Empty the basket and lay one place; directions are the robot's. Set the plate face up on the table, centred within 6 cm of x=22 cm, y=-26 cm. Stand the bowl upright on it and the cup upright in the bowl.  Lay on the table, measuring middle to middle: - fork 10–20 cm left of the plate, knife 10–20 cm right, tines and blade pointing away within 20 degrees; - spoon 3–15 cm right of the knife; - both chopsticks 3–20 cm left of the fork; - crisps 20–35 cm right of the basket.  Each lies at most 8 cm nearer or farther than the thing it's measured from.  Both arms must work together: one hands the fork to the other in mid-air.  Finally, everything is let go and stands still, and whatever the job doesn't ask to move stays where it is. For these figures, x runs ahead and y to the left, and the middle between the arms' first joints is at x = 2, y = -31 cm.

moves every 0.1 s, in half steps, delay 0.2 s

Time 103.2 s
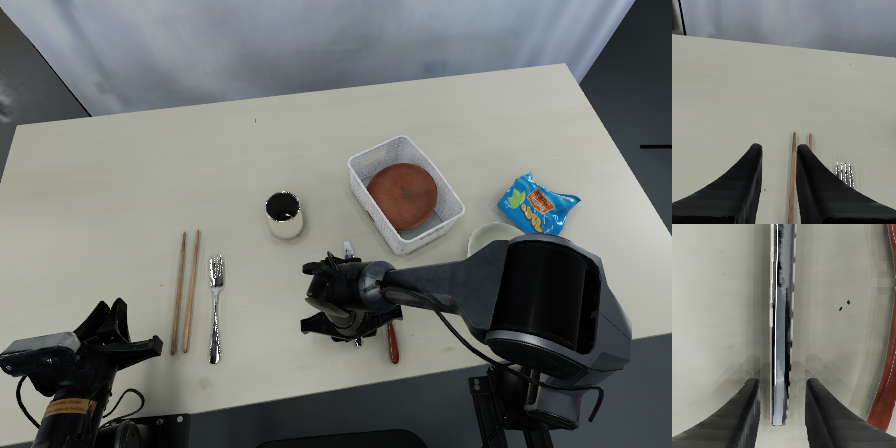C562 R511676294519598495598482512023 L421636294484531594598493519017

R498470500
R496440501
R511402528503508505500
R525376557505516509500
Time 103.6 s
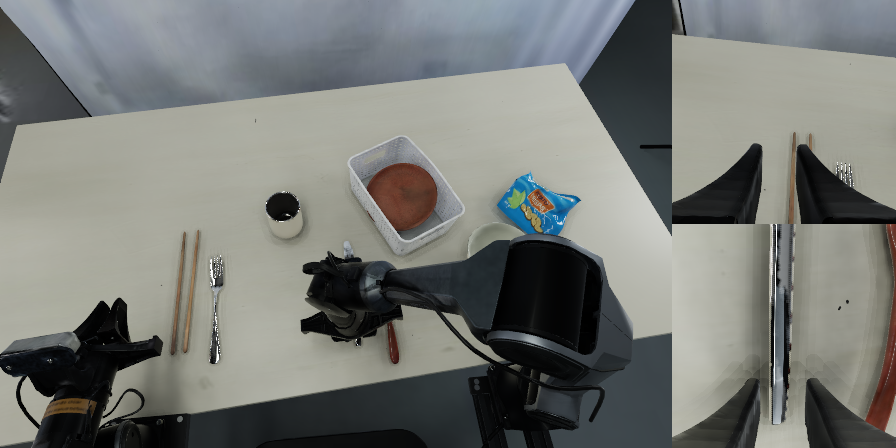C562 R511675294519598495598482512023 L421636294484531594598493519017

R554386598510528512500
R578406627516536515500
R591430645518540513500
R600444653521540510500
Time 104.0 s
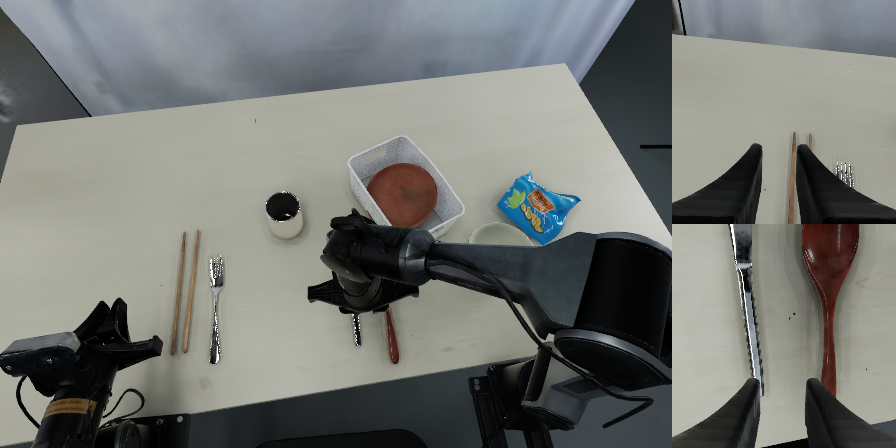C562 R516657306510599497599490497023 L421636294484531594598493519017

R604464653518538503500
R601474657516536501500
R598494656514530498500
R596512652511526496500
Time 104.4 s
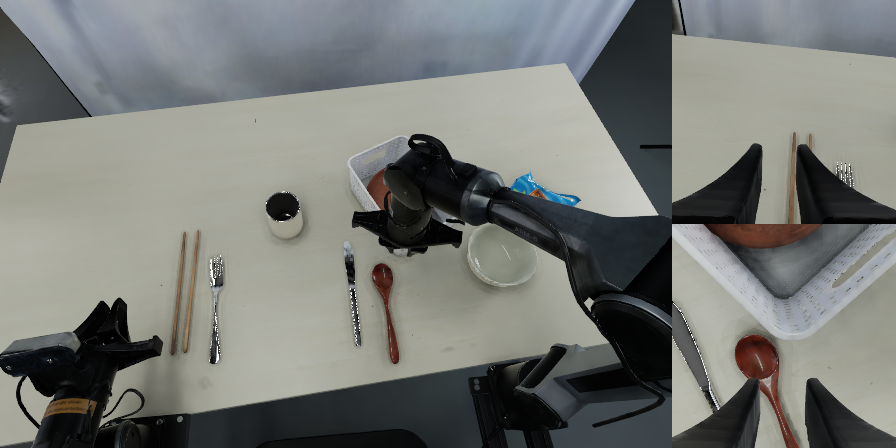C562 R530651327506600503597495475023 L421636294484531594598493519017

R569534607507514495500
R541548568507506497500
R517534533507500497500
R507518517
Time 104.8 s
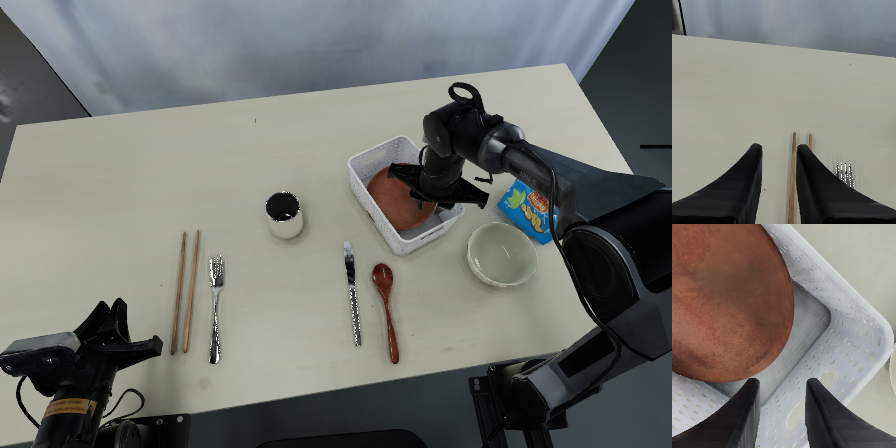C562 R544656347508600505592495460023 L421636294484531594598493519017

R509504510
R509500508
R509500506
R507500505
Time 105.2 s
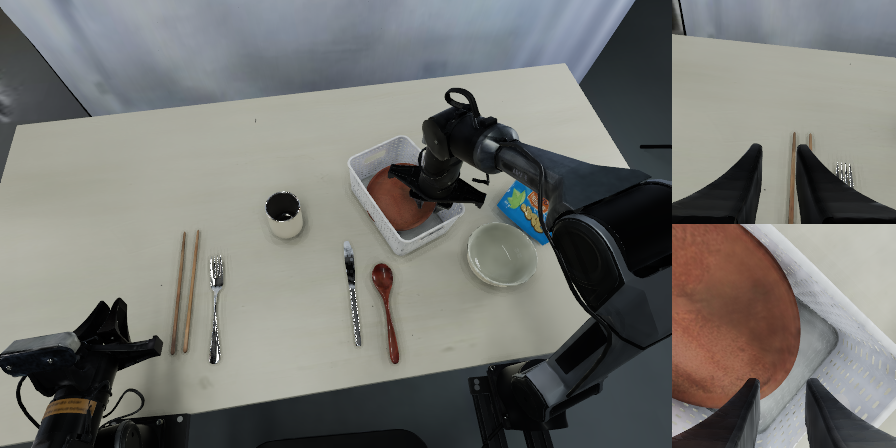C562 R544658349508599507592495461023 L421636294484531594598493519017

R509500506
R509500506
R507500505
R507498507
R507498507
R507498507
R507498507
R512518514
R513536518501500494500
R513546518
R512548512
R511542508
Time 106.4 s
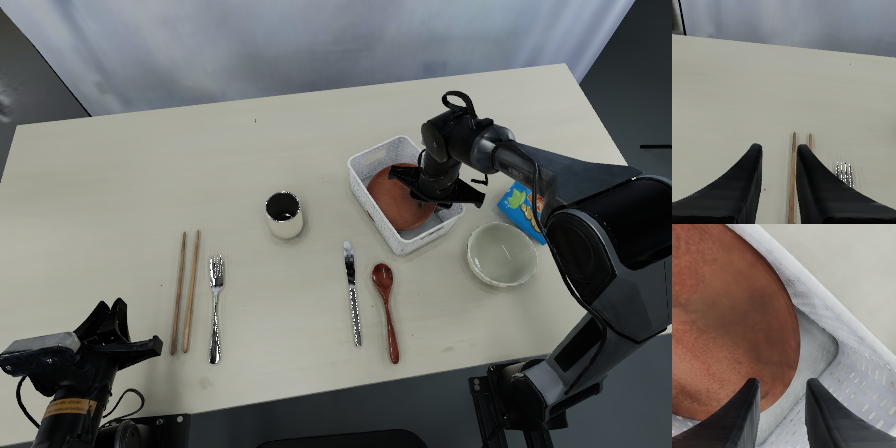C562 R545662351510599507592493462023 L421636294484531594598493519017

R509540506
R507526505
R506514503
R506504503
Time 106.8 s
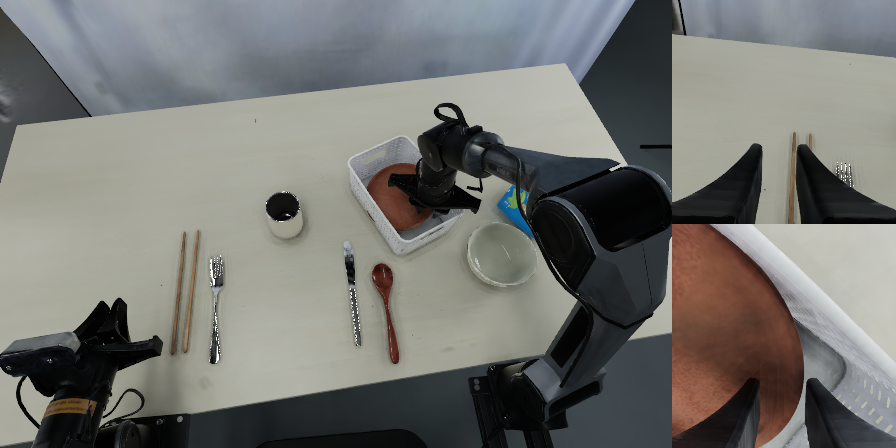C562 R546669351511599507592493462023 L421636294484531594598493519017

R506502501
R506502501
R506502501
R506502501
R506502501
R506502501498502500477
R504502501498502500477
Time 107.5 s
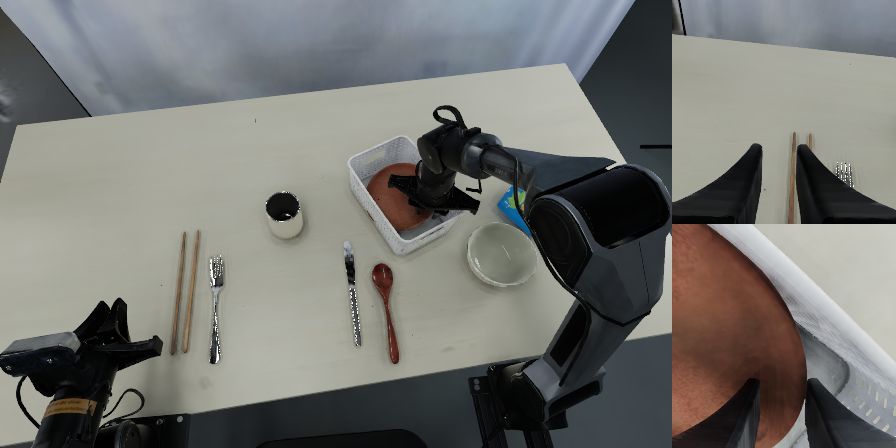C562 R546669352511599507592493462023 L421636294484531594598493519017

R502502500498502500488
R502502498498502500488
R502502498498502500488
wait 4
R500494498503500494490
R500486498506500489490
R498480498509502485490
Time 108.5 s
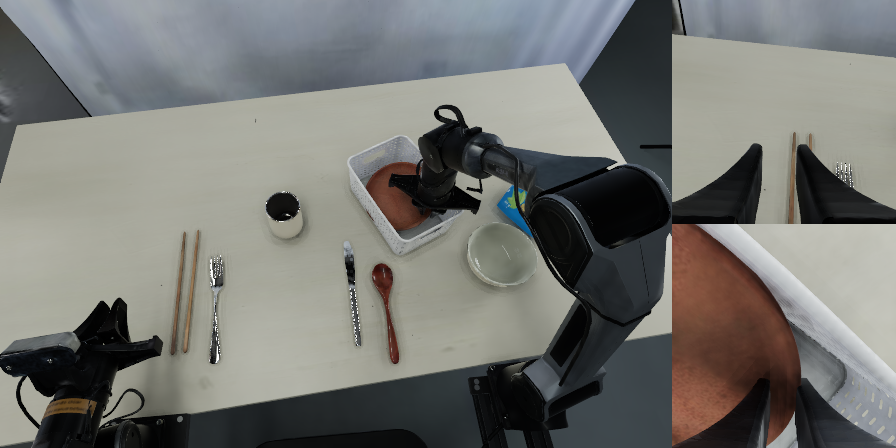C562 R547669352511599508592493461012 L421636294484531594598493519017

R497474495509500481490
R497468493509500481490
R499462494512498480490
R499450492512498480490
